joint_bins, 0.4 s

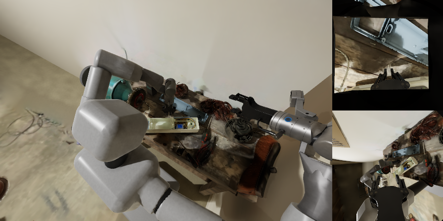R joints -50 102 86 -89 -135 51 -76, 393 -228 398, 33 82 -47, -2 -49 -87, 58. L joints -128 13 140 -90 141 8 59, 414 83 29, 0 1 -100, 54 -84 -1, 15. Camera -1 -209 791, 46 35 -82, 60 -80 0

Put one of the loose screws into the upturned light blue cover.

128 128 128 128 128 128 128 205 130 128 129 129 130 128 126 54
